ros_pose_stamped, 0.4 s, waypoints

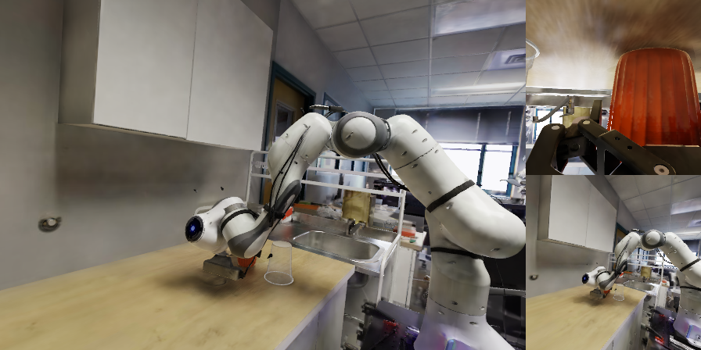R 622 -15 50, 10 -90 -43, 99 11 -1, 88. Camera 85 759 389, 54 -84 -5, -83 -55 9
pose: {position: {x: 0.6215, y: -0.0150, z: 0.0499}, orientation: {x: 0.563, y: 0.631, z: -0.359, w: 0.396}}
gripper: {position: 0.0879}

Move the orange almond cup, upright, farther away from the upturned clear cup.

pose: {position: {x: 0.6236, y: -0.0146, z: 0.0481}, orientation: {x: 0.563, y: 0.629, z: -0.359, w: 0.397}}
gripper: {position: 0.0840}
